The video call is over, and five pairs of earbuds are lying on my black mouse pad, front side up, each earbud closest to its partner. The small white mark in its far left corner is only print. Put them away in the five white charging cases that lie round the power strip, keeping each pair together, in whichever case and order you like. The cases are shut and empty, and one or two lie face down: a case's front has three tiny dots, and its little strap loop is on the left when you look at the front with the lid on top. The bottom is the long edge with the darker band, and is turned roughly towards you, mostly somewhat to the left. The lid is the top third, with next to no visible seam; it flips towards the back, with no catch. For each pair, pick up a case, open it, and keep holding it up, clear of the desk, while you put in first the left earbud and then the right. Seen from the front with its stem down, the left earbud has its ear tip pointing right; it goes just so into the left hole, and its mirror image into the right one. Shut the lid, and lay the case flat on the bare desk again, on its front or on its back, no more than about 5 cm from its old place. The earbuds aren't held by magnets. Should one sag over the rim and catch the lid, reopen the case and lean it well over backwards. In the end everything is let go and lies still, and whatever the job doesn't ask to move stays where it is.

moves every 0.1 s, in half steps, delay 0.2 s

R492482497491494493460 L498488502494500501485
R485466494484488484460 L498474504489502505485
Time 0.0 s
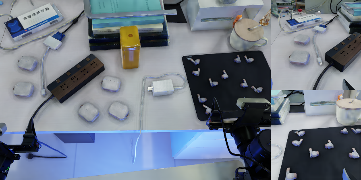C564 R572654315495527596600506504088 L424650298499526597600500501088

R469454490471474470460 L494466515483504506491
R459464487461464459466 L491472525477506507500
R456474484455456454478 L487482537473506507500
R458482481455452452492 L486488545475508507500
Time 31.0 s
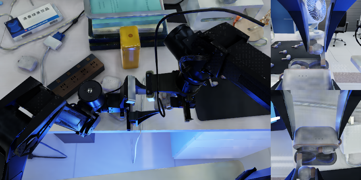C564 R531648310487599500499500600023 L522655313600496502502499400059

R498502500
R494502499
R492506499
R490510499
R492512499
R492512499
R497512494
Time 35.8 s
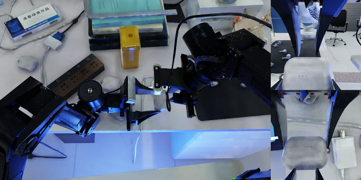C564 R528650313463593500499499600024 L522655313600496502502499400059

R505482495497498494500
R505496495
R503502494
hold
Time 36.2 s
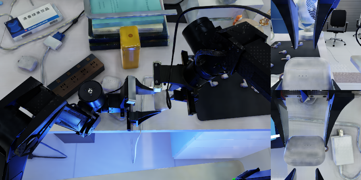C564 R529647313466594499499500600024 L522655313600496502502499400059

hold
hold
hold
hold
hold
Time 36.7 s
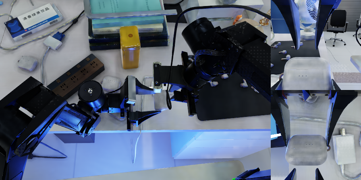C564 R529647313466594498498501600024 L522655313600496502502499400059

R518488504500500498500 L478490515498494502490
R535476508500500496500 L454480529495486505490
R538466519499500488500 L426474563491470509490
R534464522498500480500 L411478584488460513490
R515474524499500476500 L396490592484452516490
R503484523497500473500 L391498587483450520490
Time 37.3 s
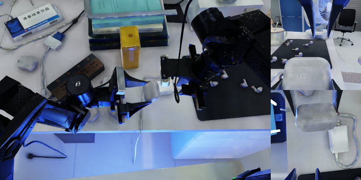C564 R534640317472596499499500600024 L510650323598500518518495402059

R490500517498500480500 L384506576481452520490
R485512508498502486500 L379510568481452520490
R492508503499502492500 L373516553479452522490
L370518542479452522490
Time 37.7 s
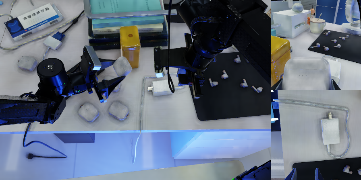C564 R533639320484599498497501600024 L487649339586515549550489414059

L366524528477454521490
L363528515477454521490
L363534499475456523490
L362536489475456523490
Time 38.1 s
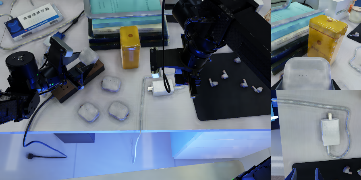C564 R532640320486599498497501600024 L461651346564532570576488436059

L366542474473458523490
L370546462471460523490
L377554449471462521490
L383562439469462520490
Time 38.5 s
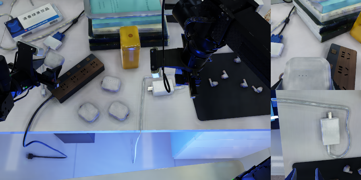C564 R533640320486599498498501600024 L435657342536551578592492462059

L407568440474470517490
L428570445478476513490
L460558461487488508490
L483546478493494505490
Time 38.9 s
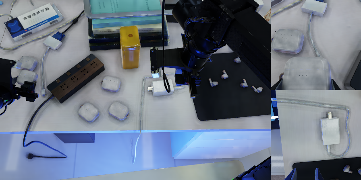C564 R533640320486599498498501600024 L416669331513567573599498484059

L495524493
L498512500
L498504502
L500504500
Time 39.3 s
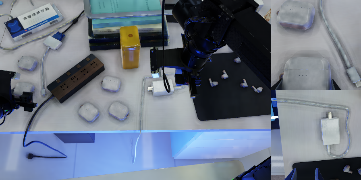C564 R533640320486599498498501600024 L414675329510569572599500487059

L500504498500500500514
L500504498500500500513
L500504500498500500511
L500506498
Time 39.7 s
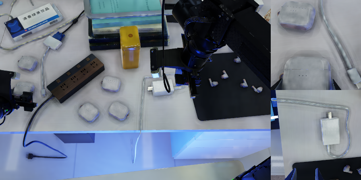C564 R533640320486599498498501600024 L413675329509569572599500487070

L500504498
hold
hold
hold
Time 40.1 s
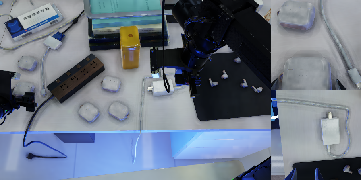C564 R533640320486599498498501600024 L414675329509569572599500487071

hold
hold
L498482500
L496464500500502500500
L491434509502506500500
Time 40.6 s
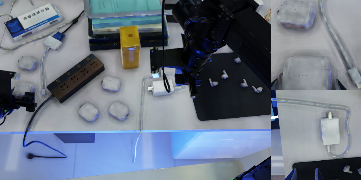C564 R533640320486599498498501600024 L413675328510570571599499487071

L490420517500510498500
L488434545498518498500
L488460565496522498500
L490502565496522498500
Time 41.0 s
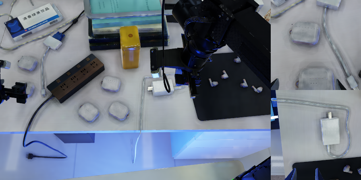C564 R533640320486599498498501600024 L410660334512568572598501483071

L495528556498518498500
L500534534500512498500
L503524523504506499500
L504506515506504499500
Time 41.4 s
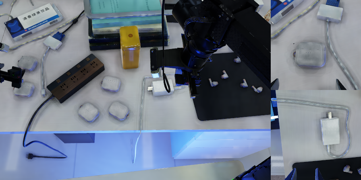C564 R533640320486599498498501600024 L408665345520571568596499473071

L505498509
L505494505
L506496503
L506496503
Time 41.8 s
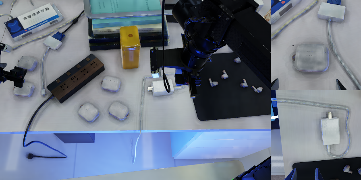C564 R533640320486599498498501600024 L408666346520570569596499472071

L504496502
hold
hold
hold
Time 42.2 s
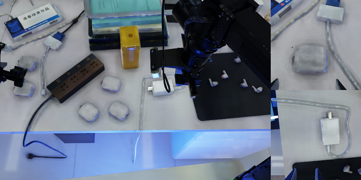C564 R533640320486599498498501600024 L408666346521569569596499471071

L504512513500502500500
L509522525500504500500
L512534532
L510538535
L505534527
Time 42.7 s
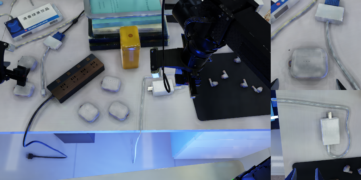C564 R533640320486599498498501600024 L410670350523569568595499469071

L500528520
L497514512
L495504505
L496500503
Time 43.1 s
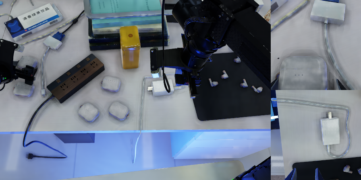C564 R533640320486599498498501600024 L412676354524569568595499468071

L496500501
L496500501
L496500501498498502460
L496500500500498502460
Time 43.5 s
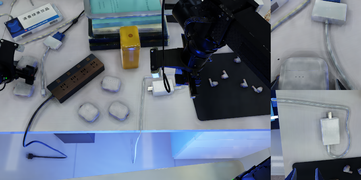C564 R533640320486599498498501600024 L412675354524569569595499468071

L498502498498500500460
L500502498498500500460
L502502498498500500460
hold
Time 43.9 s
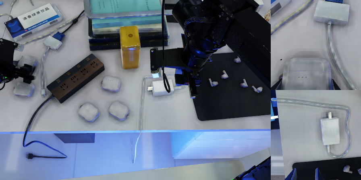C564 R533640320486599498498501600024 L411675354523569569595500469059

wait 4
L508474503502502498490
L515444506504504499490
L555414515513512492490
L588398521524520487490
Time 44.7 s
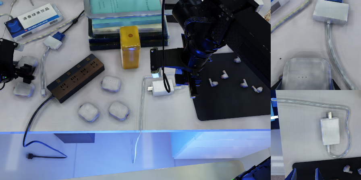C564 R533640320486599498498501600024 L412673354524570567595498469059

L621412517527528481490
L631426514529532477490
L636440505529534475490
L639442499529536475490
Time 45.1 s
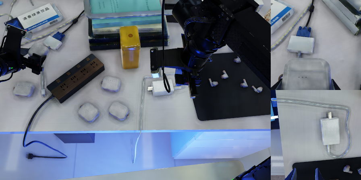C564 R533640320486599498498501600024 L432658357540558571589495455059

L640444493531538474490
L639446485531540474490
L638454473527544473490
L637462464525544473490
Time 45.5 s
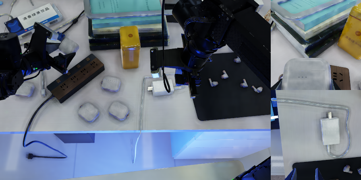C564 R533640320486599498498501600024 L458651355564539567575490434059

L633468452524546473490
L632470446523546475490
L627476435523548475490
L624482427521550474490
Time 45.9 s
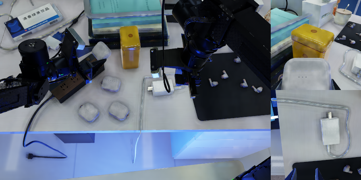C564 R533640320486599498498501600024 L484647346585520549551489415059

R485502504 L617492420521550476490
R471504507 L613498417521550478490
R461508509 L600506426519542480490
R458506511 L586512436516536484490
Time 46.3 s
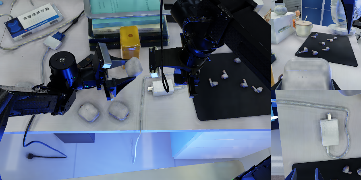C564 R530640321486599498497501600024 L508649332598504520521492402059

R465506510 L561510463514524488490
R473504507 L542508483509514491490
R485504506 L519500494507506495490
R494502503 L504494499506502497490
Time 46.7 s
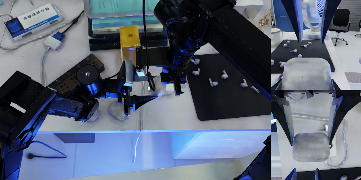C564 R523641322486599498497501600024 L522653323600497503502496400059

L500488500506500497490
L500490498506500497490
L500490498
L500490498
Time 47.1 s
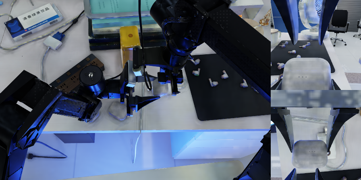C564 R523641322486599498498502600024 L522654323600497502502496400059

L500494498
L500496500
hold
hold
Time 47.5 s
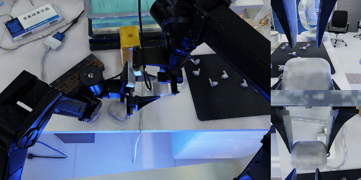C564 R522641323486599498498501600024 L522653323600495502502498400059

hold
R498516502498498500500
R494530501498496500500
R500534500
R508528499
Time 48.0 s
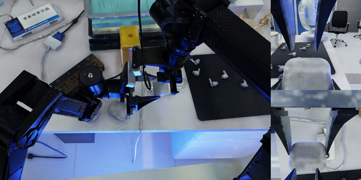C564 R522644323487599498498502600023 L522653323600495502502498400059

R514514502
R522504501
R530504502
R534506500
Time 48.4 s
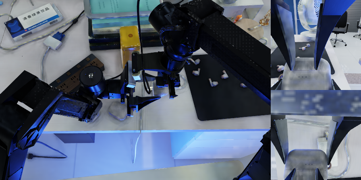C564 R522647323484599497496502600023 L522653323600496502502498400059

R536510500
R534514500 L500494500
R530518500 L500492500
R522518501 L500492500
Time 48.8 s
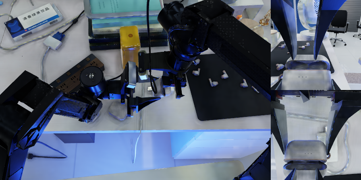C564 R527647323484599498497502600023 L522654323600496502502497400059

R512516499
R514514498
R510494497
R504474499
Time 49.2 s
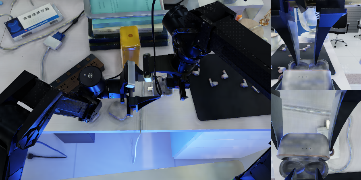C564 R529651323484599497496502600023 L522652322600495502502499400059

R527466513502510502512
R547472524501522508512 L500506500
R573488543508546519507 L500506500
R582498556513560528500 L500506500
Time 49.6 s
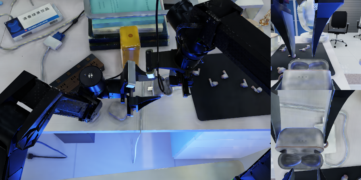C564 R534646326484599500503501600034 L522652323600495502502500400059

R587510563518568530500 L500504500
R589518563520570533500
R592522558524568533500
R596524554526568533500
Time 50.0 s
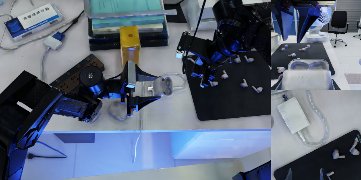C564 R552649336472594518545496589035 L522652323600495502502499400059

R598526542526564531500
R597526534528560532500
R586532521529552528500
R579534512527546524500
